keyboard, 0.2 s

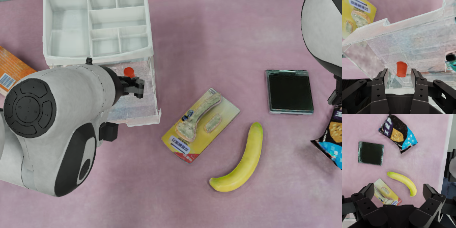R 255 552 349, 1 100 0, 10 0 -100, 85. L -95 675 415, 23 77 59, -97 10 24, 41. Camera 860, 0 89 45, 100 0 0

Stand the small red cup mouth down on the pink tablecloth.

L> d1 f5 w4
